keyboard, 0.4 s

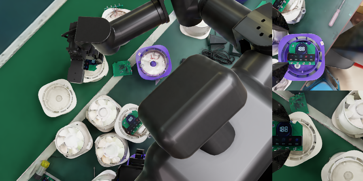R -181 1040 284, -1 100 0, -99 -1 12, 60. L 10 1020 -118, 6 100 0, -12 1 -99, 68. Camera 1187, 0 99 15, 100 0 0

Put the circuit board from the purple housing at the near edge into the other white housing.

R> a3 f20 x41 L> d12 f37 s14 e2 l1 z4
